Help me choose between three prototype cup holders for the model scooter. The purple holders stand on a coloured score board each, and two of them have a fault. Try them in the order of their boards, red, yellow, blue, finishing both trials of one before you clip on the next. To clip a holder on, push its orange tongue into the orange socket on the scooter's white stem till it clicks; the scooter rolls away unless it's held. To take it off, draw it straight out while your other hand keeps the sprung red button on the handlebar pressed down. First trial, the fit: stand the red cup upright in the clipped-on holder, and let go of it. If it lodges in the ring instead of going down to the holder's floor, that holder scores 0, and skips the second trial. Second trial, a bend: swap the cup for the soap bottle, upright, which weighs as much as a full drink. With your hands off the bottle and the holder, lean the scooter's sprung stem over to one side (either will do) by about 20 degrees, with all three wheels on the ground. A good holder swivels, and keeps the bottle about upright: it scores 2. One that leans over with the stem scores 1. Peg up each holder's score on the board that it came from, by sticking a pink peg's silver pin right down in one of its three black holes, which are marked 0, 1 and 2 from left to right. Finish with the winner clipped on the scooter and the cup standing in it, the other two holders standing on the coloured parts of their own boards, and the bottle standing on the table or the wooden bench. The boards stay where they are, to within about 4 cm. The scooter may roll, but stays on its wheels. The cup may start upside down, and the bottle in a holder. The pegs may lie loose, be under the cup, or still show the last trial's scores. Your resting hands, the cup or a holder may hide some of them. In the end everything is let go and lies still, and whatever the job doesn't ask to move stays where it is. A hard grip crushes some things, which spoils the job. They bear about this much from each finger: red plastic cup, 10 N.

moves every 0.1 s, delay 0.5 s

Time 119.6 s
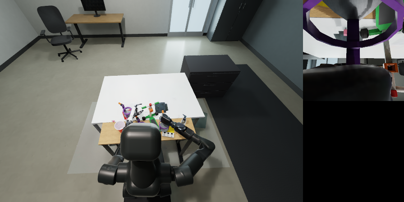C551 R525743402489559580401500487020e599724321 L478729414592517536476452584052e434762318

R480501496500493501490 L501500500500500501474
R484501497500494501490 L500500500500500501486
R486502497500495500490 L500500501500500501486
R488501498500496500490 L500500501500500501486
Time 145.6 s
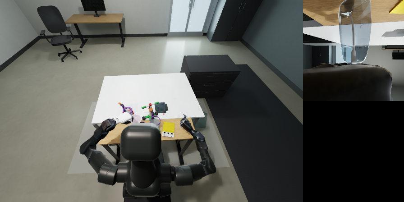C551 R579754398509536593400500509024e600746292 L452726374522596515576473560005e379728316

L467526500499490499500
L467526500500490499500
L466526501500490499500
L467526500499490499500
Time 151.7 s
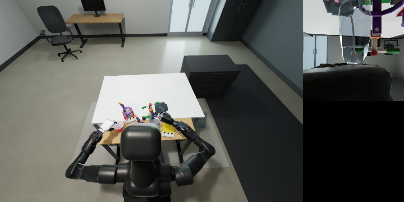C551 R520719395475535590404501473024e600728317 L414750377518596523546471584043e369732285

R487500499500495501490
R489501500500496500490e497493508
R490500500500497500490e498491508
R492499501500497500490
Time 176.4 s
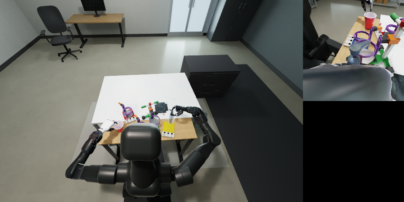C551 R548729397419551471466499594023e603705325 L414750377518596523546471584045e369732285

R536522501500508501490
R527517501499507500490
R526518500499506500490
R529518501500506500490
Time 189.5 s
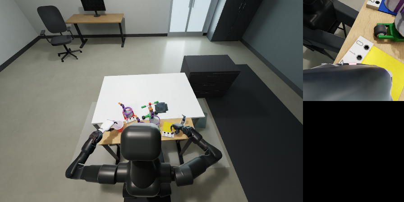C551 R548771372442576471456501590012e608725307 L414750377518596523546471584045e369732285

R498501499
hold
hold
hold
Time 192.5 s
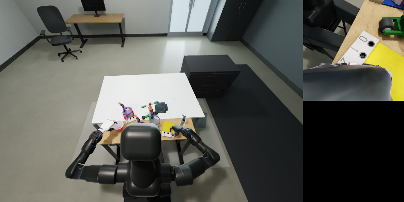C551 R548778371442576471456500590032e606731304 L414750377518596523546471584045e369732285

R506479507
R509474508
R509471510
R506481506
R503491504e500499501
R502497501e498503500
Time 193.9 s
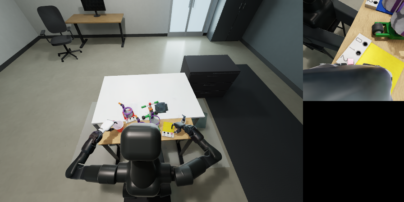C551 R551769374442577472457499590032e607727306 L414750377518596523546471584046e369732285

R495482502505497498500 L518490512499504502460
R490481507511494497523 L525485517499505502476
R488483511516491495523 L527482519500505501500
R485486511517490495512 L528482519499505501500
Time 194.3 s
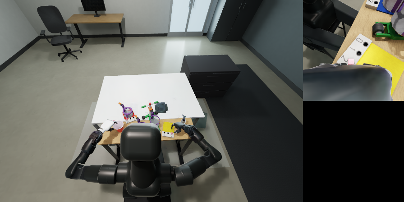C551 R551769374442576472456500590032e607727306 L414750377518596523546471584046e369732286

R483487509517489496500 L528483518499505501500
R482487509516489496500 L528483519500505501500
R482488509516489496500e493507505 L527483519499505501500
R481487510517489496500e493507506 L527484519499504502500
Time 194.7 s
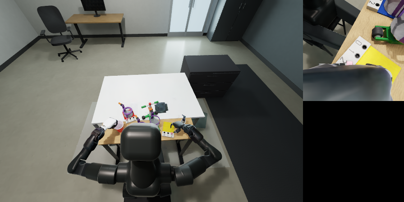C551 R548764376449584479448490585052e607726307 L423746382515597519552476582000e371731296

R479488509516489497500 L527483519499504501500
R480489508516489496500 L528483518499505501500
R481488509516489496500 L526484519499504501500
R481487509516489497500 L527483519499504502500
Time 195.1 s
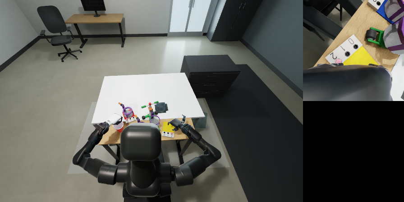C551 R543760380459590489436480574052e606727309 L432741387514598517557478579000e375730308

R482487509516489496500 L527484518499505502500
R482488509516489496500 L528483518499505501500
R481488509516489496500 L527484518499505501500
R481488509516489496500 L528485518499505502500
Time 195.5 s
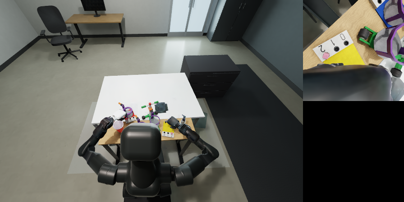C551 R537756384466594505425469558052e604728311 L441736393513598514562481576000e381727320

R482489510516489496500 L528485517499505502500
R482489510516489496500e496490512 L528484517499505502500
R482490510516490496500e497487514 L528484517499504502500
R483488511516490495500 L529485517498503502500
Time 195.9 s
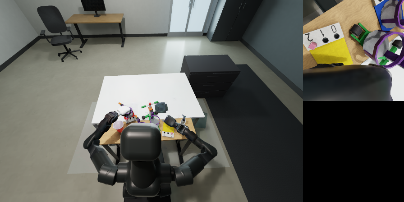C551 R531752387471593521415464538052e602728314 L451731400511599511566484573000e388723331

R484487513517490496500 L529487516498503502500
R482488512516489496500 L530488516499502502500
R480492510515489496500e492490516 L530489516499501502500
R479491510515490496500e491488517 L531491516498499502500
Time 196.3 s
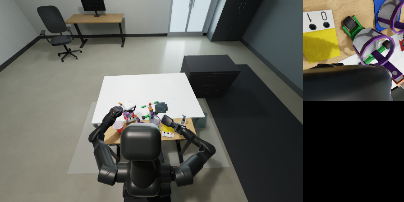C551 R523748391473588539407465514052e600727318 L462725407509599508570488570000e398717342

R481489512516490495500 L531493516498498502500
R480487512517490496500 L532494516498496502500e530481516
R479489512516490496500 L532495515498495502500e531480515
R485493507509493498500 L520495509499498502500
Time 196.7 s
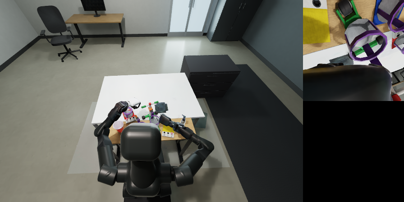C551 R518746395473581552405470496052e598725322 L471721412507600506572491569000e407712349

R486494506508494498500 L519495508500498501500
R487493507510493498500e491492512 L518497510499497501500
R486494507510493498500e491492512 L518498511499496502500
R491494505507496498500 L515498506
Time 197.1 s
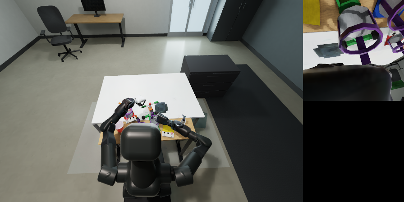C551 R511743400471570566404481477052e595723327 L482720418504600502568496573000e418707354

R492494504505497499500 L512498504500499500500
R492495503505496499500 L510499505500498500500
R493496503505496499500 L509499506500497501500
R493496503505496499500 L510498505
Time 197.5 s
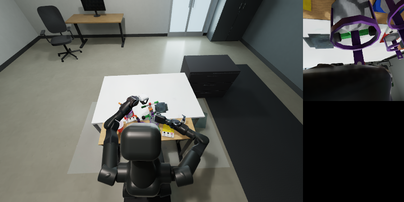C551 R507742402468563571406488468053e592722331 L488719421501600501565499576000e425703356

R493496503505497499500 L510498504500499501500
R493496502505497499500 L508499505500498501500
R493496501504497499500 L508499504
R495497501503497500500 L507499503
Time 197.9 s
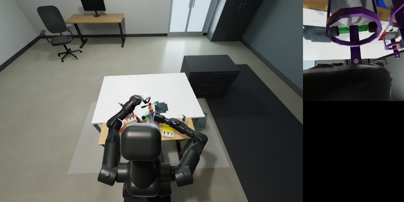C551 R505741404466559573407493463053e589721333 L492719423501600500563499577000e431701358

R497497501 L504500502
R499498501 L501500501
R499498500
R498498499
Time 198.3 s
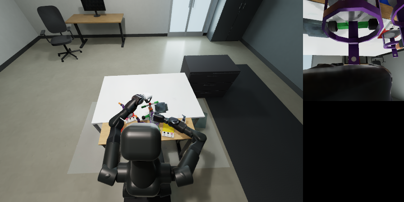C551 R503740405465556575408496460053e588721334 L495718424500600500562500578000e434700358

R498498499
hold
hold
hold
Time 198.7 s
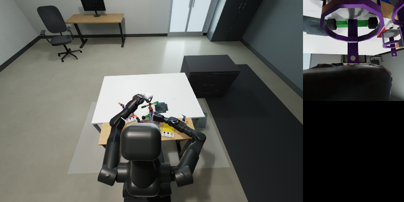C551 R503740405464555575409497459053e587720335 L496718424500600500562500578000e435699358

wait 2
R497506508 L501506501
R494510514 L502510501499499500500
R494509512 L501509500
R493506510 L501509500
R494506510 L501507500
R495507510 L501507500
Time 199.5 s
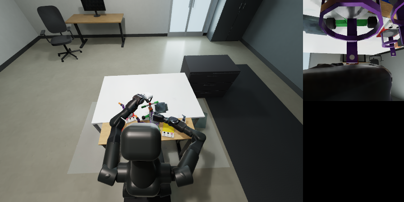C551 R502740407464554576409497459053e586721336 L496718424500600501562499579000e435700358

R496505507 L501506500
R497503505 L501505500
R498501503500500500460 L500503500
R499501501500500500460
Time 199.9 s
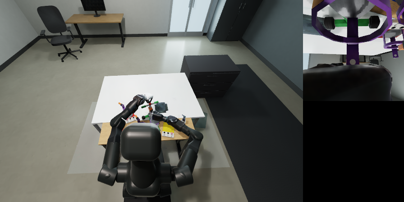C551 R501743411464555576409497459053e582722338 L496721425500600500561500579000e436701358

R500500501500500500469
R500500501500501500485
R500500501500501500485
R500500500500500500485
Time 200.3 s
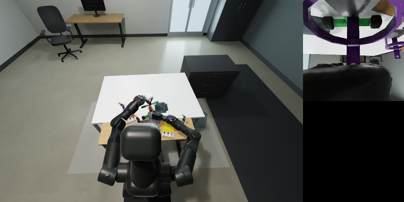C551 R499744413464555575409497459028e580723339 L497722425500600500561500579000e436702358

L500503500
R501500500499500499490 L500505499
R501500501498500498490 L500507499
R501499501498500498490 L501508499e504509499
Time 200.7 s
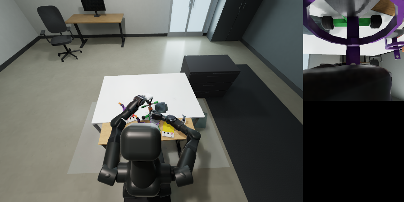C551 R499744413463555575409497458020e579723339 L496723425500600500561500579000e436702358

R501499501498499498490 L501506499e505509499
R501500501498499497490 L502505498
L501504497
L501505497
L501505497
L501505497
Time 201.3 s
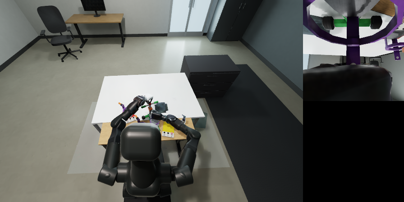C551 R499744413464556575409498458020e579722340 L496724426500600502561498580000e436704358

L501504497
L500503498
hold
hold
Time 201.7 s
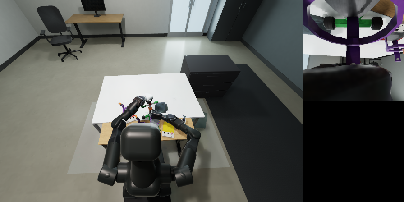C551 R499744413465558574409499458020e579721340 L496724426501600502561498579000e437705358

hold
hold
R503500495
R505501491 L500501500
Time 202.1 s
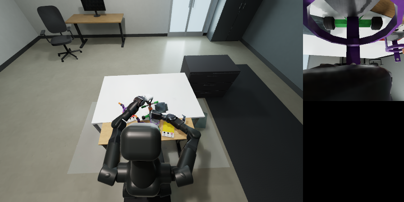C551 R499744413465558574409499458020e580720340 L496725425500600501561499579000e437705358

R508500487
R508500484
R506500489
R506500490
R506499490
R506499490
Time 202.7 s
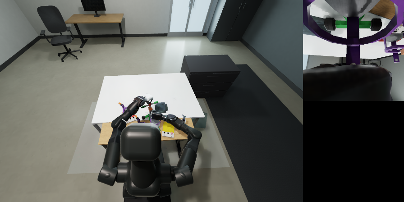C551 R500744410465558573410500457020e582720339 L496725425500600501561499579000e437705358

R505499492
R506499494
R505498495
R505498495
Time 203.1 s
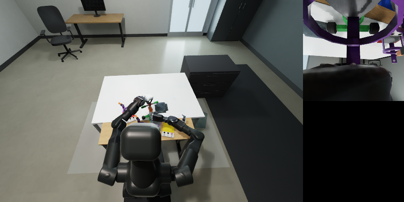C551 R502744406465558573410500457020e586720336 L496725425500600501561499579000e437705358

R505498495
R504498497
R502498500
R501497502
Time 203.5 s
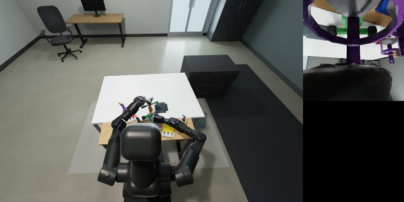C551 R504745402465559573410500456020e589720334 L496725425500600501561499579000e437705358

R501497502
R501497501
R500497501
R500497501
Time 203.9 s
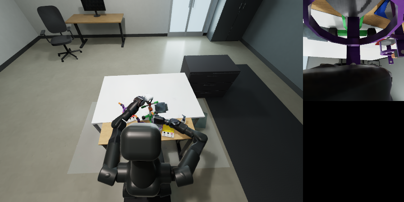C551 R505745401465559573410500456020e590720333 L496725425500600501561499579000e437705358

R500498501
hold
hold
hold
hold
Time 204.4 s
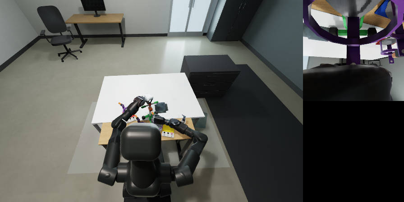C551 R505744401465558573410499457020e590720333 L496725425500600501561499579000e437705358

R511500504500504500490 L500488500
R521499508500507500490 L500475499
R529500510499509500490 L493471498501499496540
R531500510499510500490 L485471499503497491540
R531500510500510500490 L472481498503495486532
R530500509500509500490 L463491497503493482515
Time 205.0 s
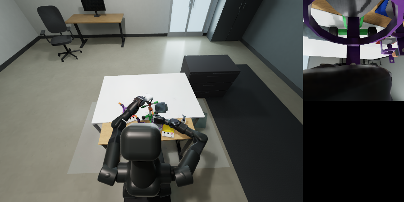C551 R505744401466558574409499459020e591720332 L496725425500600500561500579000e436705358

R530501509499509500490 L461498496503493481508
R531501508499510500490 L462499496503493481500
R531502506499510500490 L467499496503493480500e479541479
R531504505499509500490 L471498496504493480500e487542479
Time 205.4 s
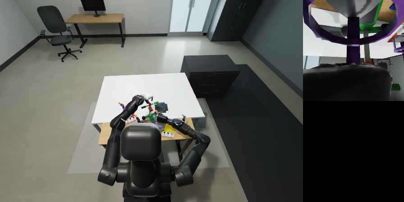C551 R516743405476558578404499471020e595720329 L494717422509600500560494580039e431706357

R532506503499509500490 L476500496503493480500
R532507502499510500490 L482501495503494481500
R530512501499509500490 L485501495503494481500
R526516500499508500490 L486501496503493481500e509536479
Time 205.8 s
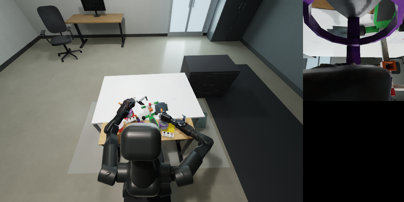C551 R527743408486558580401499483020e599719325 L481718420535594502550479584044e420719351

R516524499499505499490 L488501496503493481500e515535480
R508529499 L491501496503494480500
R502526499 L492501496503494480500
R497522498e493518496 L492501497503494481500
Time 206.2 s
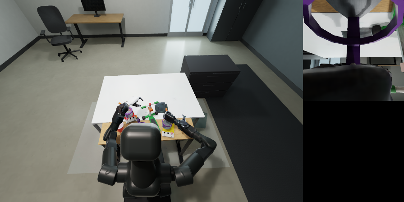C551 R538745409495558581400498495020e602720321 L474719419557582509537466586044e417733343

R496513498499499501540e495514496 L493501496503494481500
R497507498499499501540 L493501496503494481500e526524481
R497498493499499500529 L493501497503494483500e527520483
R497492490499499500508 L494499498502494485500
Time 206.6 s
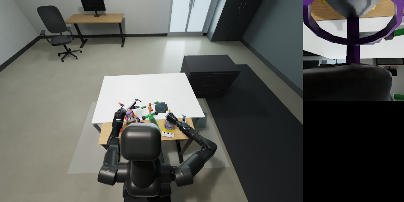C551 R544753410500558581400499501020e602723318 L471721417575564515520457588044e422745335

R498491489 L494498499502495488500
R502496493 L495496500502497493500
R502498494 L495496500502497494500
R501498494 L494495501503497493500
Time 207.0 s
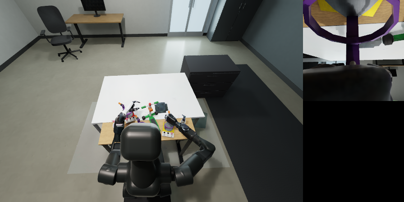C551 R542754409499558582400498500051e601726317 L470724415587544521503452588044e428754327

R501497493 L495496500502497493500
R501497494 L495497501501497494500
R501498494 L494496501501497494500
R501498494 L494496501502497494500
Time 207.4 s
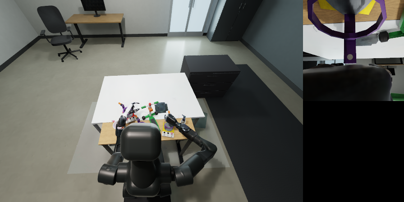C551 R541750406498558582400498499052e603724316 L469724414591532524494452587044e434758323

R501499495 L494496501502497496500
R501502497 L495496502501498498500
R501503499 L495495502
R501504499 L495494503
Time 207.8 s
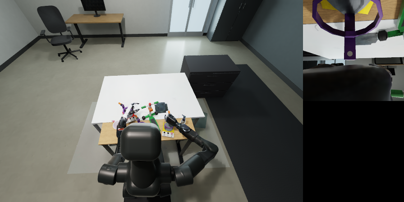C551 R541748404498558582400498499052e604723315 L469725414593525526489452587044e436760321

R501504499 L495494503
R501503499 L496495502
R501503499 L498497501
R501502499 L499498501
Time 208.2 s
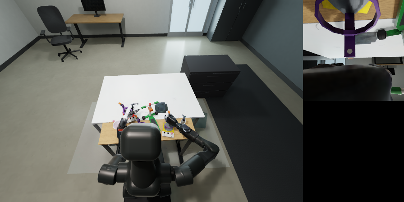C551 R541747403498557582400498499052e605722314 L469725413594522527486452587044e438760320

hold
hold
hold
hold
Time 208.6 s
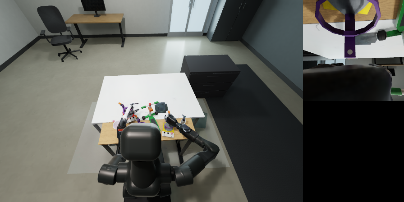C551 R541747403498558581400498499052e605722314 L468725414594522528485452586044e438760320

R486499496500497500500
R473497492500493500500
R463495489500490500500
R458493489501489500500
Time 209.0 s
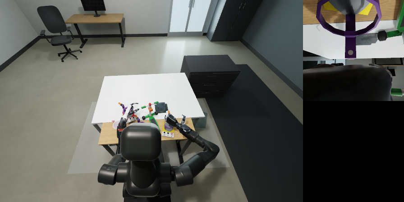C551 R541748403499558581400499499052e605722315 L468724414594521528485452586044e438760320

R457492490502489500500
R471494494501493501500
R470496495501493501500
R465498494501492500500
R457499493501491500500
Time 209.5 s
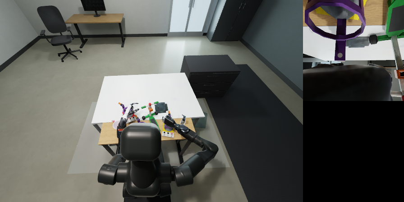C551 R530748399491560580401499489052e603723317 L468724414594521528485452586044e438760320

R469498495501494501500
R469498496501494501500
R465500496501493500500
R458501495501491500500
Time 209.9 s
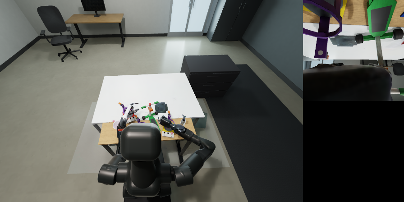C551 R521747398485560579402499482052e599724321 L468724414594521528485452586044e438760320

R470499497501494501500
R470499497501494501500
R464500496501493500500
R457501495501491500500
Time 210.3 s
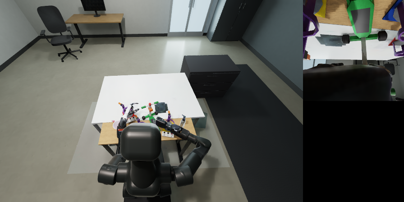C551 R509748396478559578404499473052e594726325 L468724414594521528485452586044e438760320

R468498495501493501500
R469499496501494501500
R465501496501493500500
R460501494500491500500
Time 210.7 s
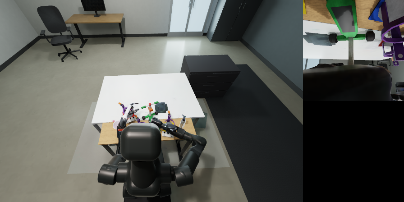C551 R496749395472559576406499466052e587728331 L468724414594521528485452586044e438760320

R469498495501493500500
R474498496501495500500
R476499496501495500500
R477500496501495500500
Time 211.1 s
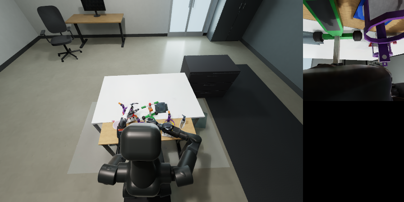C551 R487750394467559574408499460052e580730335 L468724414594521528485452586044e438760320

R480499497501496501500
R484499497500496500500
R486499497500496500500e491495506
R488499498501497500500
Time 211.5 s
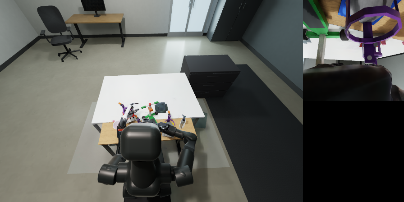C551 R477750393462559572411499454052e573730339 L468724414594521528485452586044e438760320

R488498499
R488497498501497501500
R489498498
R492498498
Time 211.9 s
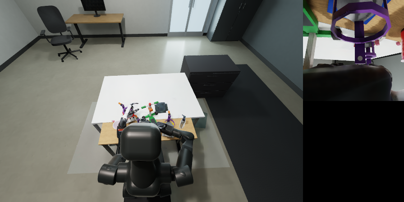C551 R472751393460559570413500450052e569730340 L468724414594521528485452586044e438760320

R495498498
R497498499
R497498500
R497498499
